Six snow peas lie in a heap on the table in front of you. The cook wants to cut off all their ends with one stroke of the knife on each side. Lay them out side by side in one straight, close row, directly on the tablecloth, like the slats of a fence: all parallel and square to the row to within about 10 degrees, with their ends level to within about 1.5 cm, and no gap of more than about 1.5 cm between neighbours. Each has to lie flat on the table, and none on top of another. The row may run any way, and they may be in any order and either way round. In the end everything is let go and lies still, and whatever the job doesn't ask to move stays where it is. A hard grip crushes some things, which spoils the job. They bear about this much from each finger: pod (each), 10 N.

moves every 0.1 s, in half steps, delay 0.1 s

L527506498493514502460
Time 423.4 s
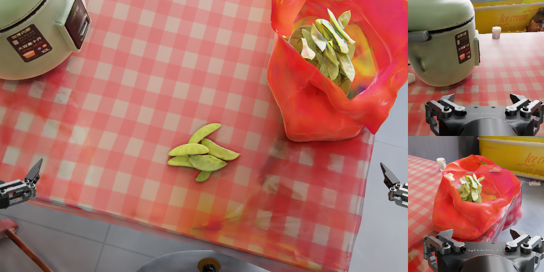C574 R588714301478557579596501527102e583674156 L421713304523557579596501472102e417666156

L552514495485526504460
L564516495482532507460
L566514498485532507463e388460555
L565514496485534507475e382452567
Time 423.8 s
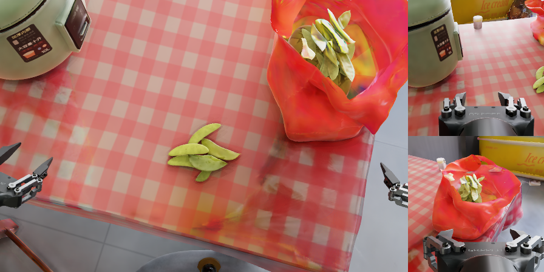C574 R588714301478557579596501527102e583674156 L431715303533565568589501455056e404664162

L564518492482534510486
L562516493483532512500
L564516495486532512500e383416618
L562518493486532514500
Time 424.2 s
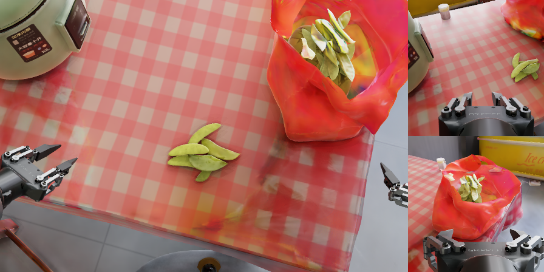C574 R588714301478557579596501527102e583674156 L444718302543575551577500436037e382654180

L562520491486534514500
L559520491486534514500
L554520494488532516500e457410676
L530512498493518510500
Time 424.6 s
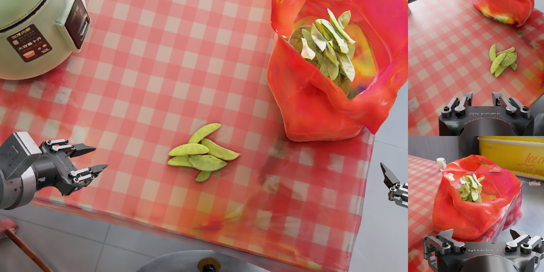C574 R588714301478557579596501527102e583674156 L457722301545583533559500419037e365635211

L527510498494516509500
L532514495493518510500
L533510501497520511500
L517508500497510506500
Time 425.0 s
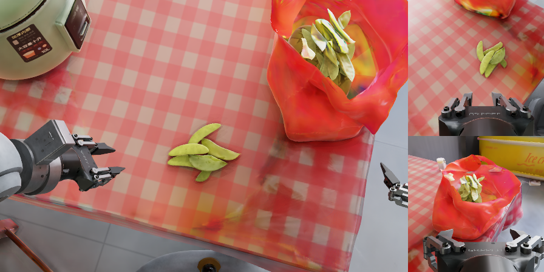C574 R588714301478557579596501527102e583674156 L464724300543587523548499412037e363622235

L514506500497508506500
L516506501497510506500
L517504503499510507500e525450569
L511506503499508504500e526448562
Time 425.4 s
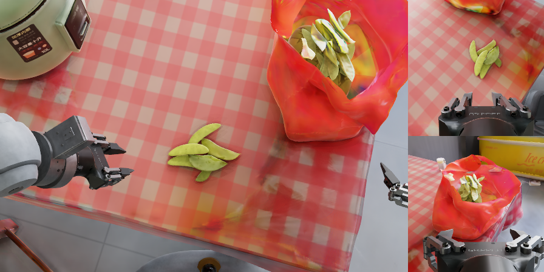C574 R588714301478557579596501527102e583674156 L468725299541589518541499409037e366615248

L509504503499508504500
L506506500499506504500
L510504501499506504500
L510504501499506504500e536450552
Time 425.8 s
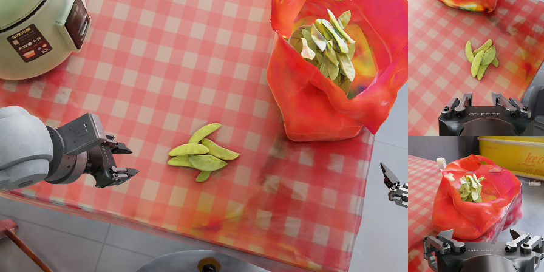C574 R588714301478557579596501527102e583674156 L470726299539591514536499407037e371607258

L506502506e537444545
L496502504
L496502501
hold
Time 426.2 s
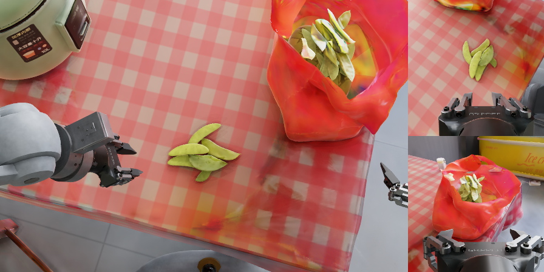C574 R588714301478557579596501527102e583674156 L472726299538591513534499406037e376601266

hold
L513520515493510499493
L527538529484522496493
L529548545483524497495
L526548548484524499500e584500598
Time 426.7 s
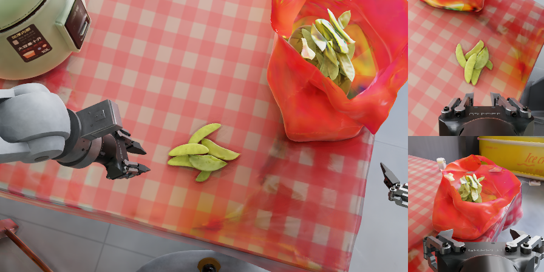C574 R588714301478557579596501527102e583674156 L476731301541591501524491403031e383600275

L513528532492514500500e553498557
L509526531493510502500
L519530521489514500500
L520530528492516500500
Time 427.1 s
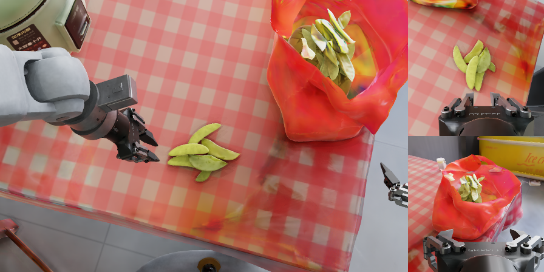C574 R588714301478557579596501527102e583674156 L480737307541590488512482402031e394601288

L509516522496508499500
L507512515496506499500
L509514511494508500500
L512514514496508501500
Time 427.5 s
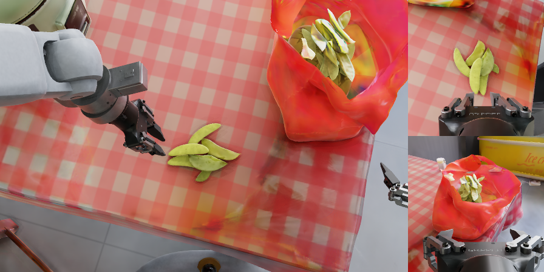C574 R588714301478557579596501527102e583674156 L482741310540590481504478403031e401604295

L507512513496506501500
L509510508497506500500
L506510508497506500500
L507508507496504499500
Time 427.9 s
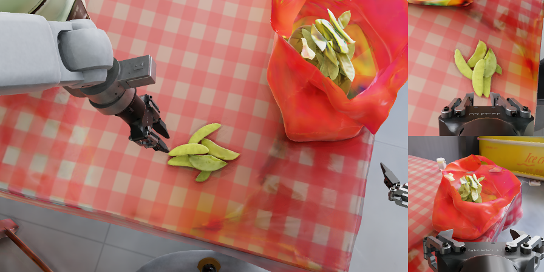C574 R588714301478557579596501527102e583674156 L484743312539589477500475403031e406606298

L507508510497504500500
L506506506
L504502501
hold
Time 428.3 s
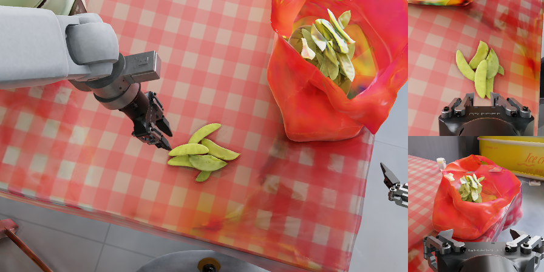C574 R588714301478557579596501527102e583674156 L485745313538589475498474404031e409607300

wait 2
L507502498
L511502500500502500500
L514500500
L513500501500502500500
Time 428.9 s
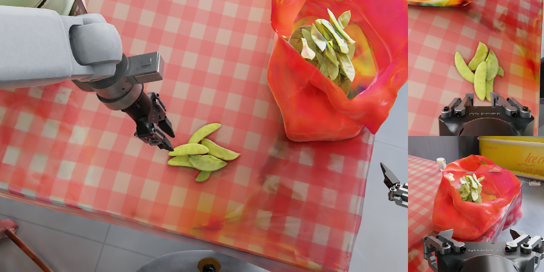C574 R588714301478557579596501527102e583674156 L486745313538589474497473404031e410608301

L511502500
L511502500503502500500
L511502500
L514502497
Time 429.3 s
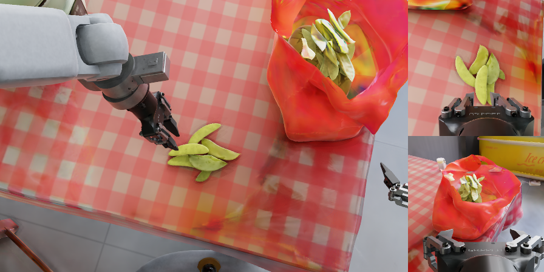C574 R588714301478557579596501527102e583674156 L489745313538589475496475403031e412608302

L514502497500502500500
L513502498
L513502501503502500500
L513502501
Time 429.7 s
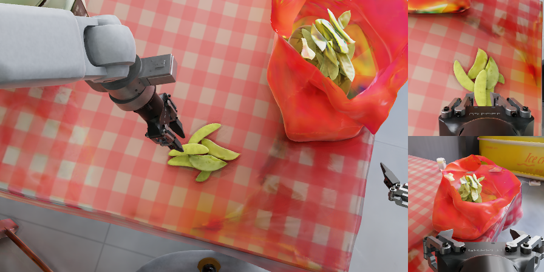C574 R588714301478557579596501527102e583674156 L491746313538589475494475403031e413608303

L514502497
L513502496500502500500
L513504496
L511506497
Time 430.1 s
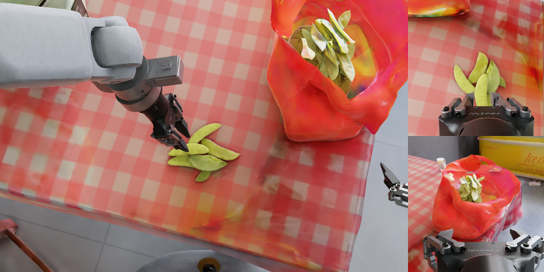C574 R588714301478557579596501527102e583674156 L494746313538589475493476403031e415609304

L511508500
L510508501
L510506501
L510506501
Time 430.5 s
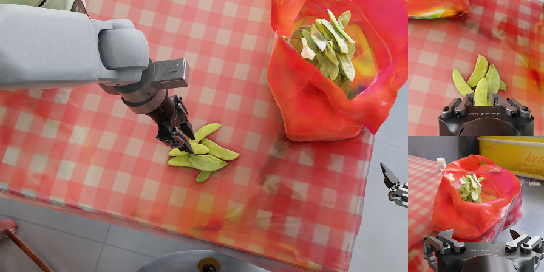C574 R588714301478557579596501527102e583674156 L496747312538589475493476403031e417610305

L508506500
L503508500
L500512500
L500512500
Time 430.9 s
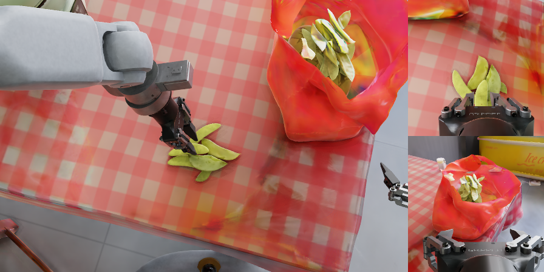C574 R588714301478557579596501527102e583674156 L497749312538589475493476403031e418611305

L501508499
L500506500
L500506500
L499504501
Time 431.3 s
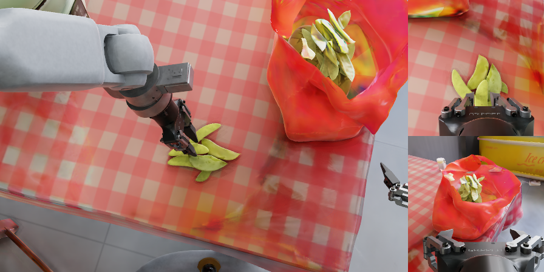C574 R588714301478557579596501527102e583674156 L497750312538589475493476403031e418612305

L499504501
L499504501
L500504500
L500504500
L500506500
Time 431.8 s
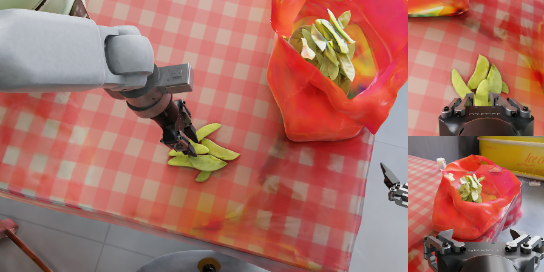C574 R588714301478557579596501527102e583674156 L497751312538589475493476403031e418613306

L499506501
L499504501
hold
hold
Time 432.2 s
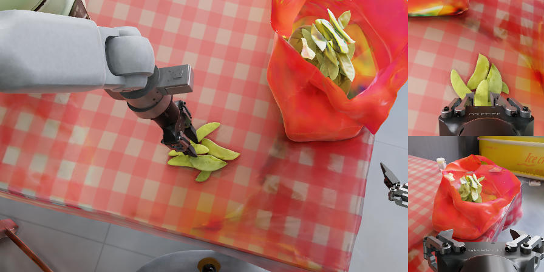C574 R588714301478557579596501527102e583674156 L498752311538589475493476403030e418613306

hold
hold
L500500500
hold
L499498499
L500496497
L500496497
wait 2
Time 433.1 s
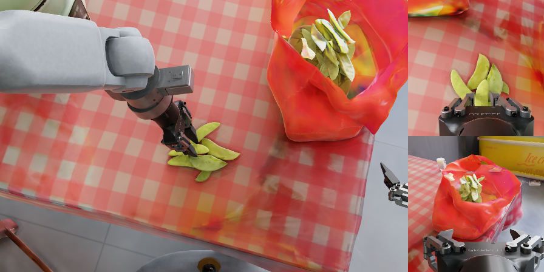C574 R588714301478557579596501527102e583674156 L498751311537589475493476403030e418613306

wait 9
L500498500
L500496500
L500498500500500500495
L500498500500500500495
L500500500500500500495
L500500500500500500495
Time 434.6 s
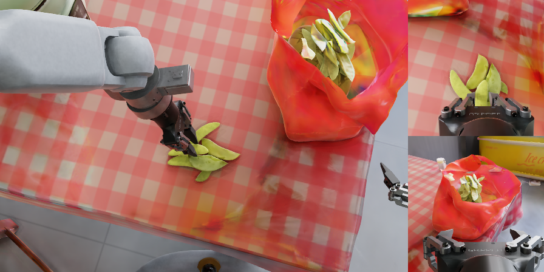C574 R588714301478557579596501527102e583674156 L497751311537589475493476403026e418613306

L500500500500500500495
hold
hold
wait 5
L489476495501502501500
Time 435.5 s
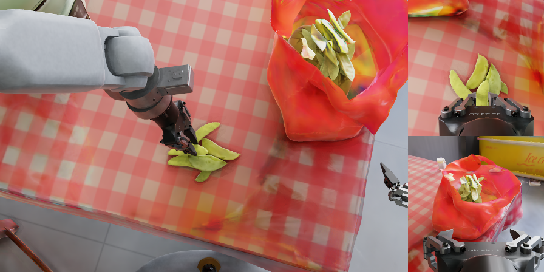C574 R588714301478557579596501527102e583674156 L497751311537589475493476403023e418612305

L476450490504504504500
L457456478510506507500
L446474464513510507500
L440484453511510508500
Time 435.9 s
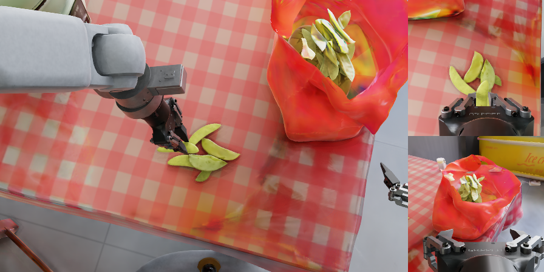C574 R588714301478557579596501527102e583674156 L491743309534592479491481402023e413604302

L440494456513508510500
L441504454513508510500
L446508456510508507500e466492475
L466504469507506504500e474496483
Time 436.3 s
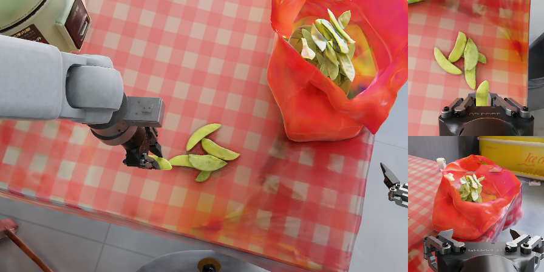C574 R588714301478557579596501527102e583674156 L479743302526596487486490401023e407599296

L476512479506504503500
L479520485507504504500
L477522483507502504500
L483516483506502503500
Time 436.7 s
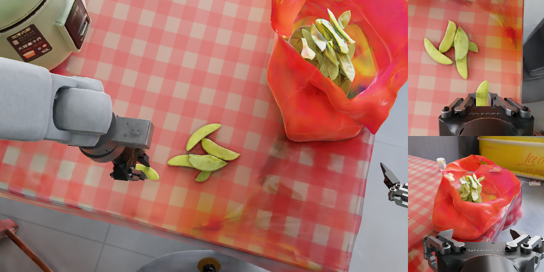C574 R588714301478557579596501527102e583674156 L473746298523597491483495402023e403599294

L487514487
L490512490501502501500e513496507
L490510493503502503500e514494508
L491508494
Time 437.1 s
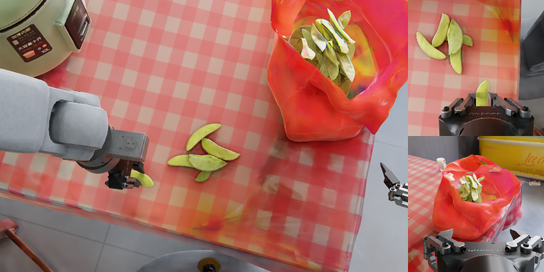C574 R588714301478557579596501527102e583674156 L470748296522597493482497402023e403599295

L491508494503502503500
L491508494
L493506493503502500500
L496504499
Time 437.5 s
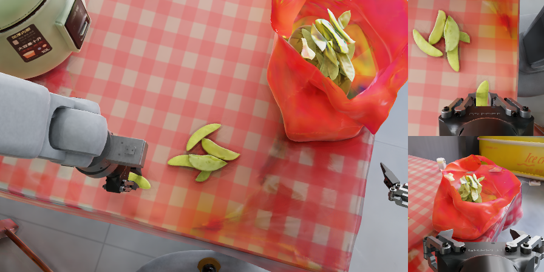C574 R588714301478557579596501527102e583674156 L469750295520598495481499402023e404599295

Le510494504
Le511494505
hold
hold
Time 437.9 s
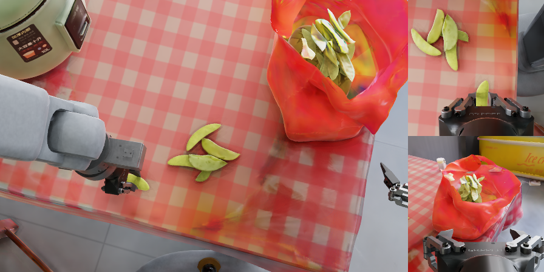C574 R588714301478557579596501527102e583674156 L468750294521598495481499402023e405599296

hold
L500506500
L501510499500498500500
L501514499
L501514501500498500500
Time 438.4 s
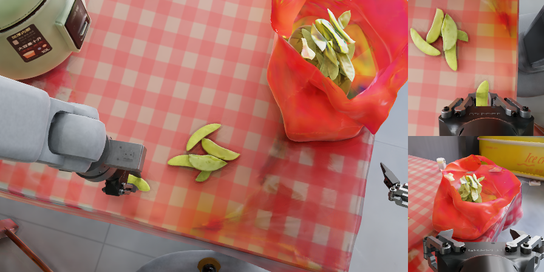C574 R588714301478557579596501527102e583674156 L469751294521598495482499402023e405600296

L501512501500496500500
L501510501
L500508503e516500510
L499508504e516498510
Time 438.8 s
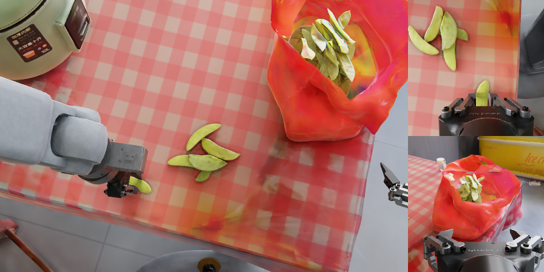C574 R588714301478557579596501527102e583674156 L469754294521598495483499401023e405602297

L499506504
L499506504
L499506504
L499506501
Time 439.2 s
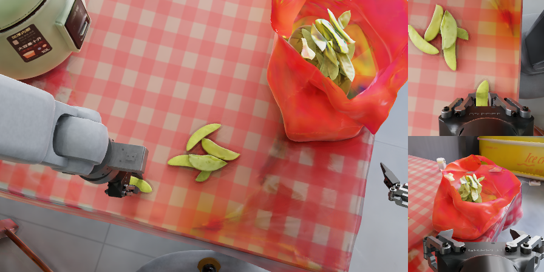C574 R588714301478557579596501527102e583674156 L469754294521598495483499401023e407602298

L499508501
L499508501
L500500500
L500500500
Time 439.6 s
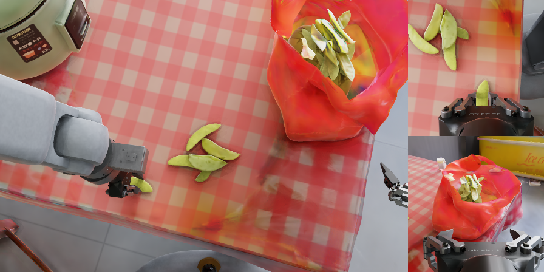C574 R588714301478557579596501527102e583674156 L469755294521598495483499401023e407603298

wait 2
L500500500501500501507
L500500500501500501507
L500484500500500500505
L501470499
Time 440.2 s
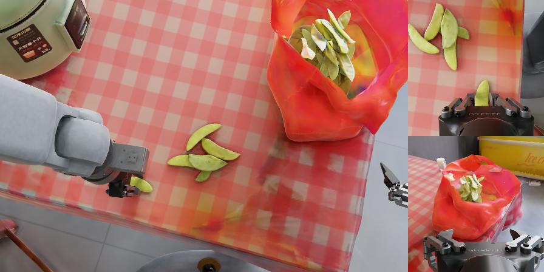C574 R588714301478557579596501527102e583674156 L469755294521598496483499401028e407602298

L526452511500496494512
L551440519498494490512
L568454530500494489509
L565476527500496492500
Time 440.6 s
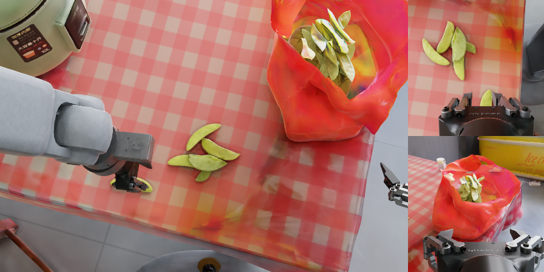C574 R588714301478557579596501527102e583674156 L476745297525597496487499401039e407597296

L554490525500496494500
L533494518
L526500517500498497500
L529504517501496496500
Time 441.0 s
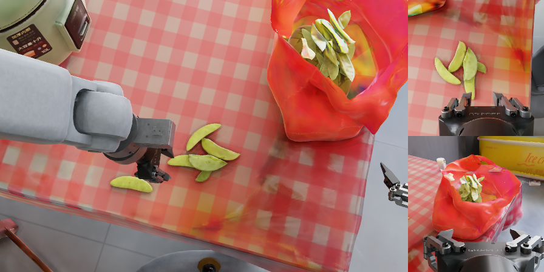C574 R588714301478557579596501527102e583674156 L486743300529595496489499401040e409598298

L529504517
L523502514500498497500
L519502512
L516502510
